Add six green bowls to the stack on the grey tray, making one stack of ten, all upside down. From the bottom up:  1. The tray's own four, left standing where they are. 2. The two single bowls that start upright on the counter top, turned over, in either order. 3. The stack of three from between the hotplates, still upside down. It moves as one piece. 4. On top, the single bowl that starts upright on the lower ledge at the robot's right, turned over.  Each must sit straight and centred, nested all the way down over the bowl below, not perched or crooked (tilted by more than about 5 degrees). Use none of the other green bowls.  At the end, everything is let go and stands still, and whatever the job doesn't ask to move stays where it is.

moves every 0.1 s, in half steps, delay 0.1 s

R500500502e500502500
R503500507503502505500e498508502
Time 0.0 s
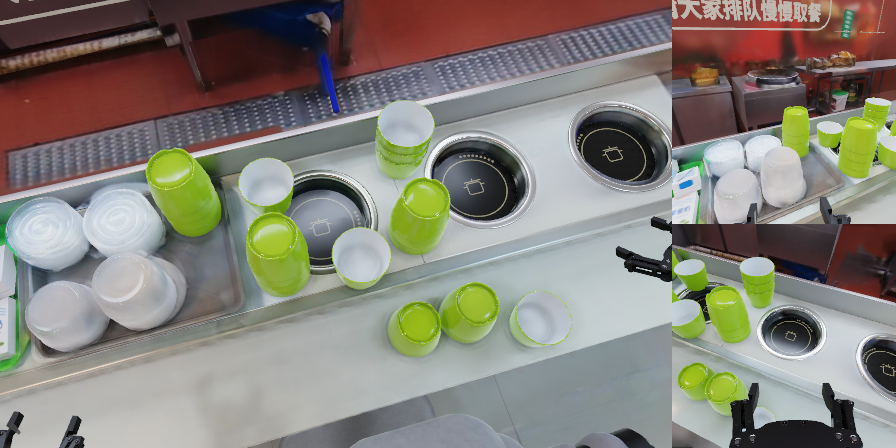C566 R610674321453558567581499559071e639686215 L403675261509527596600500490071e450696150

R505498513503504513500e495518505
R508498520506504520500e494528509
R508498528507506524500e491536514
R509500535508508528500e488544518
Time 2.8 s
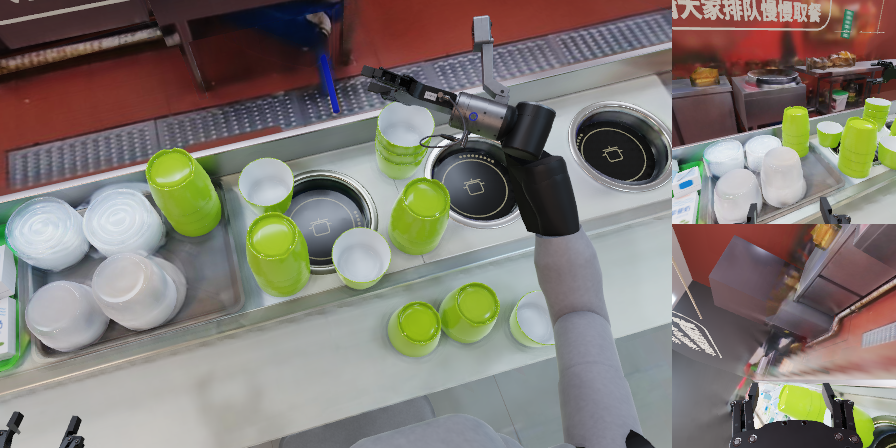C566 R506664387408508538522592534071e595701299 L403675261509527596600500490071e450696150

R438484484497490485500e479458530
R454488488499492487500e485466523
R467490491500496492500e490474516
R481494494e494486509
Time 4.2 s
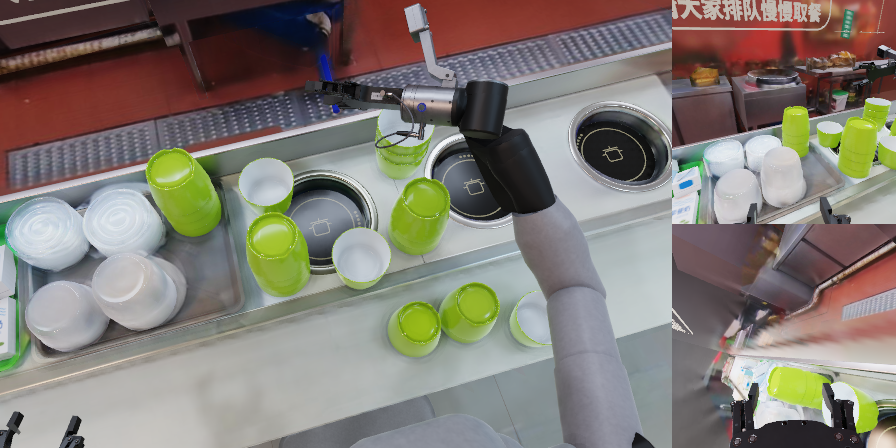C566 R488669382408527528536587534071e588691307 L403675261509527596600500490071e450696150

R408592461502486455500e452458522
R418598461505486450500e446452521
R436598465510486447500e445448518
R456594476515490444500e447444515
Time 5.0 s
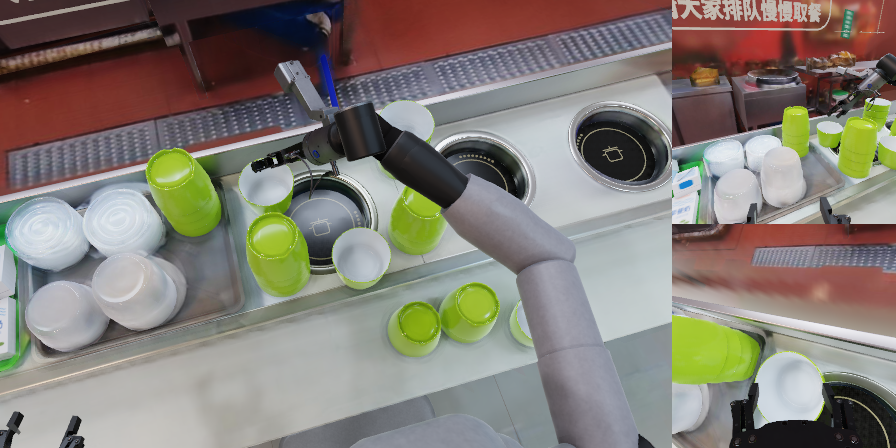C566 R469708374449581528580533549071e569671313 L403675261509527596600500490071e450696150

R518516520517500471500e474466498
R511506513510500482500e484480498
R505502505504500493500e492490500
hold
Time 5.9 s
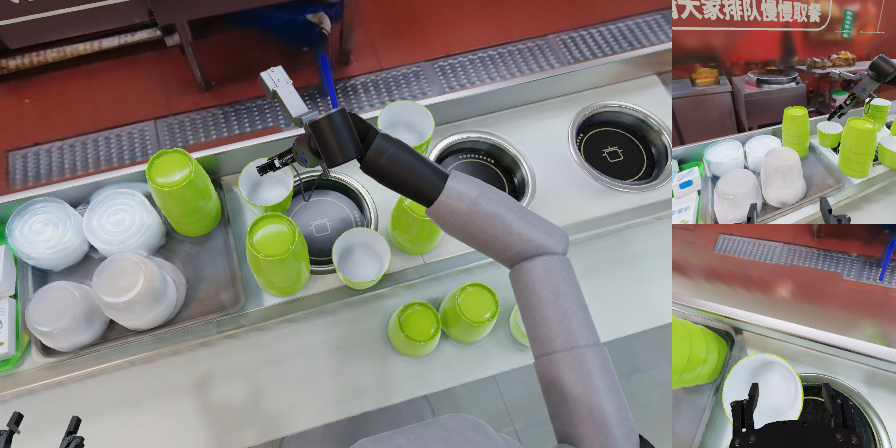C566 R471710377461585535584518551067e565666313 L403675261509527596600500490071e450696150

R511520507500502498484
R511522505500502498489
R509520504500500500485
R511520507500500500489
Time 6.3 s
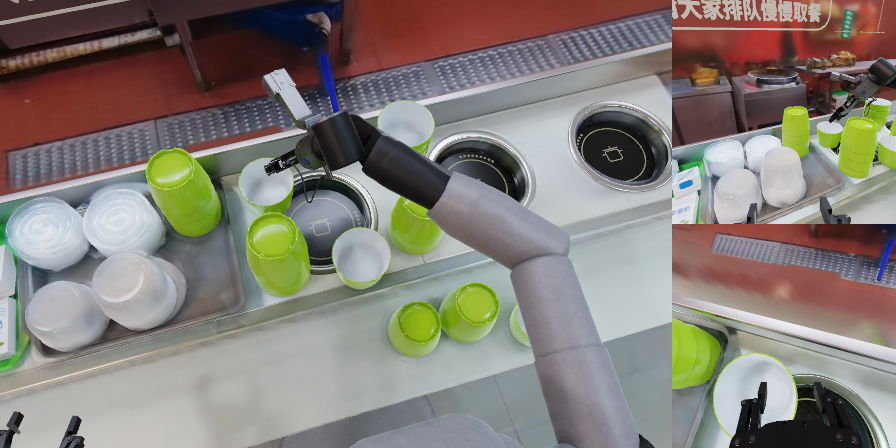C566 R473713378461585535584517551050e566667313 L403675261509527596600500490071e450696150

R505524503500500500485
R500528498500500500490
R499530496498500500487
R497528497498500500491
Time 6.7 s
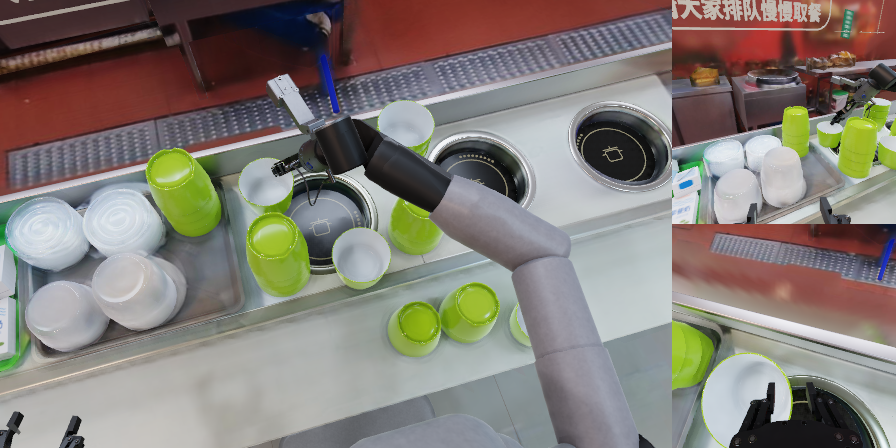C566 R473717378461585535584517551032e566669313 L403675261509527596600500490071e450696150

R496528499500500500486
R495530495500500500490e500500500
R497520495500500500478e502496500
R504504501500500498483
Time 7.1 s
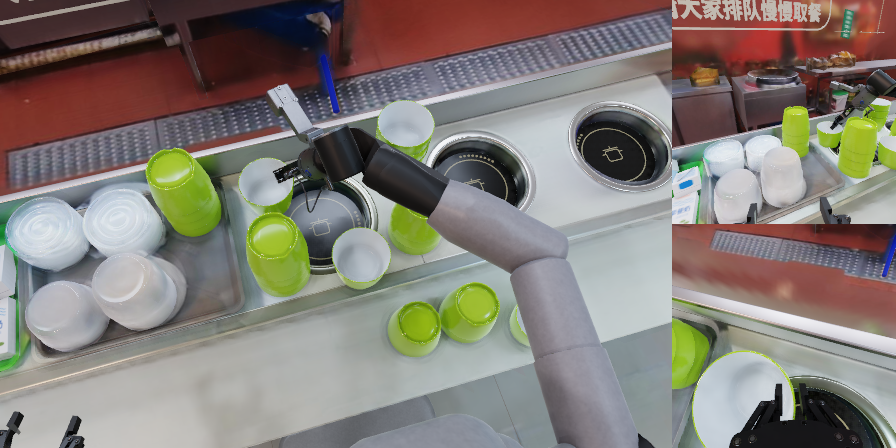C566 R472723378461585535584518551012e566671313 L403675261509527596600500490071e450696150

R502498502500500500494
hold
hold
hold
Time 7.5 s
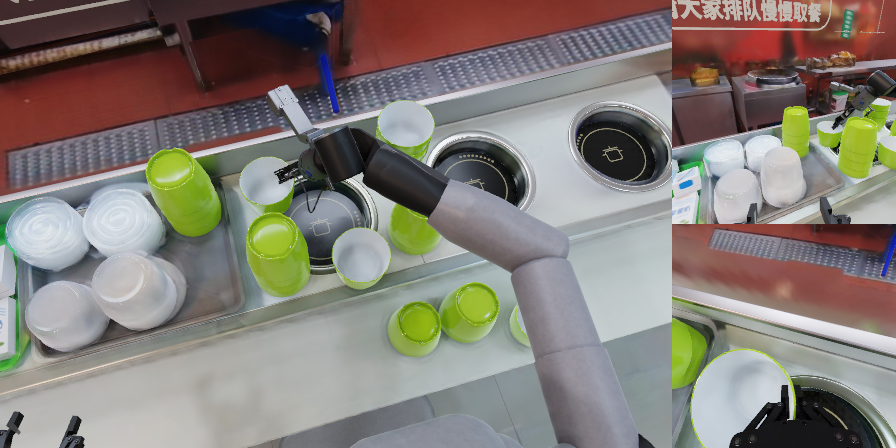C566 R473723378461585535584518551005e567670313 L403675261509527596600500490071e450696150

R500482500
R500466500
R500436502510496502496
R502418500519494506496
R505404497526490510496
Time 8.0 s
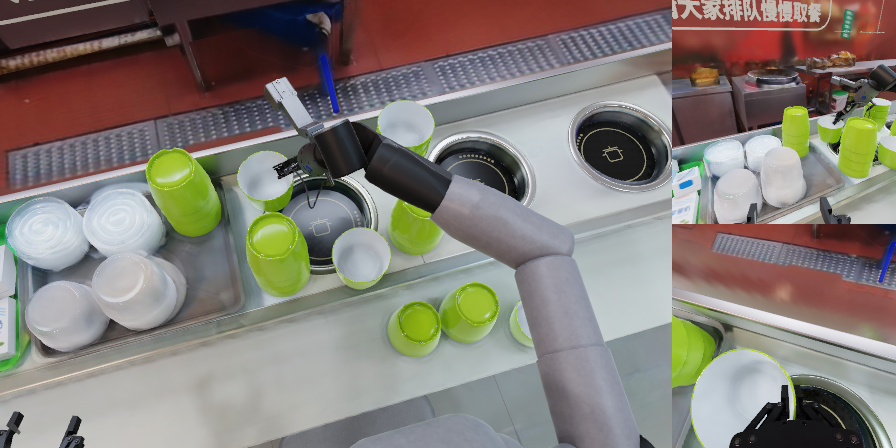C566 R473715378460584537583516553005e569668313 L403675261509527596600500490071e450696150

R506398493532486513496
R501436494519492508496
R503480497
hold
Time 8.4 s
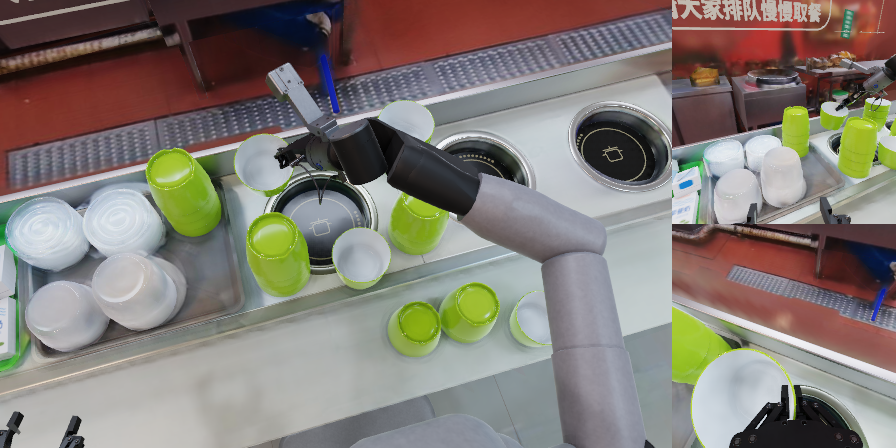C566 R473700377452574547579512560005e577665314 L403675261509527596600500490071e450696150

hold
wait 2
R499472496509496504496
R498444491521492509496
R497432485528488512496
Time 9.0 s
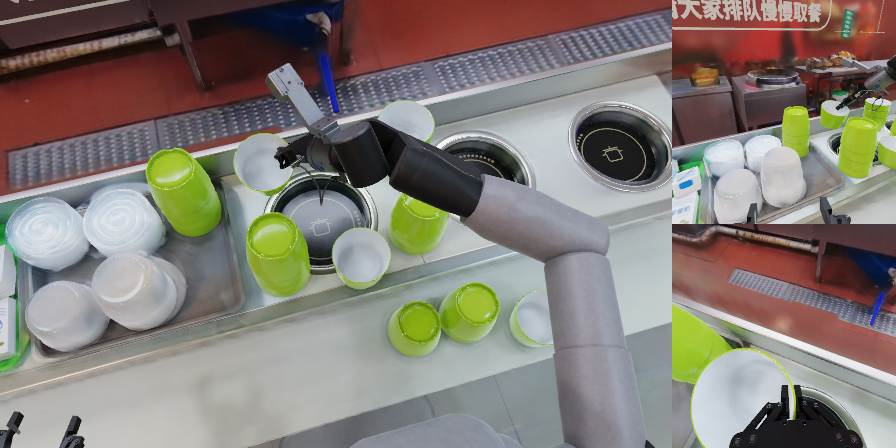C566 R473695376449570551577510563005e580664313 L403675261509527596600500490071e450696150

R498438479530486513496
R499446475530486511496
R498454473530486511496
R497460469530484511496
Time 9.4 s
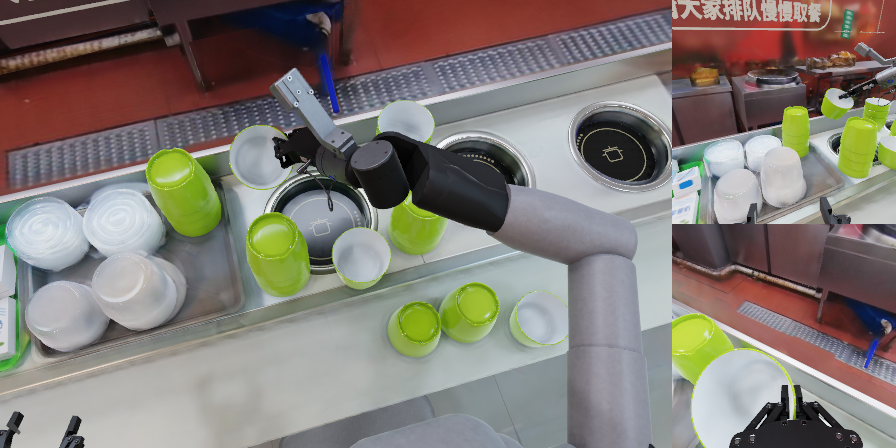C566 R472682372438551560569500572005e589665312 L403675261509527596600500490071e450696150

R499466469530486511496
R499470469530486513496
R498472465530486513496
R500476465528486510496
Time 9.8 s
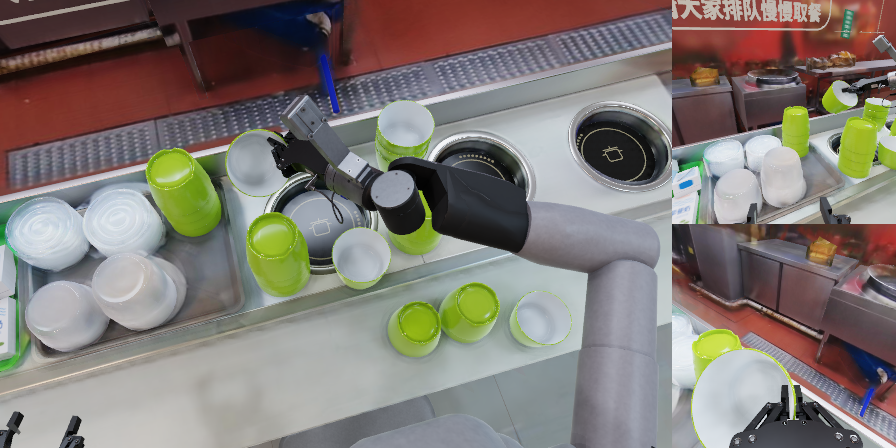C566 R472673366428530563562488577005e597667310 L403675261509527596600500490071e450696150

R498476465528486510496
R500476465530486511496
R498478463530486511496
R498480465528486510496
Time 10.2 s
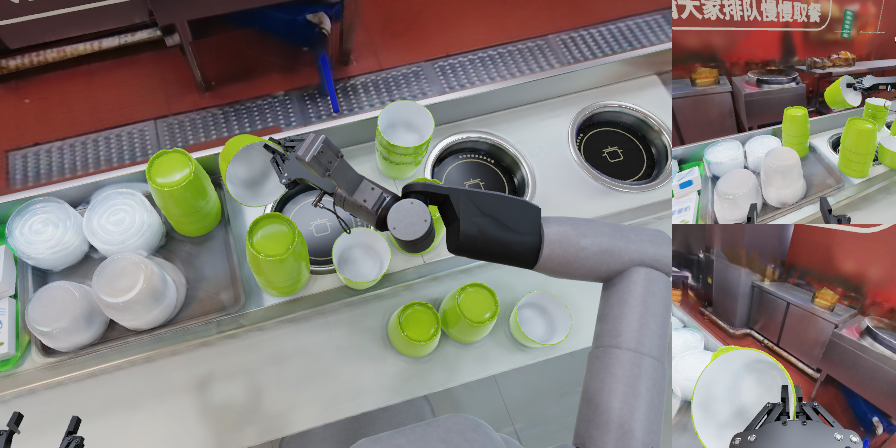C566 R471666358420509559556474579005e603669308 L403675261509527596600500490071e450696150

R496480464528486510496
R497478467530486511496
R498480465530486511496
R499482467528488510496
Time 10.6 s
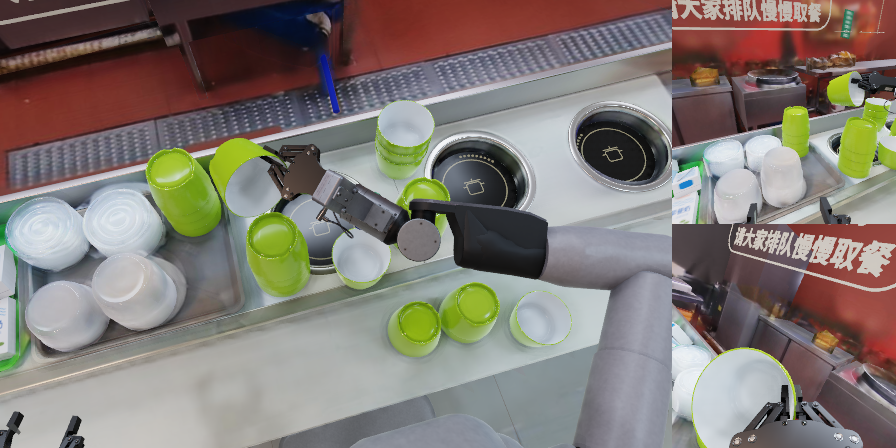C566 R470660351414488550550460577005e606671306 L403675261509527596600500490071e450696150

R497482467528486510496
R497478467528486510496
R498480471528488510496
R498478471530486511496
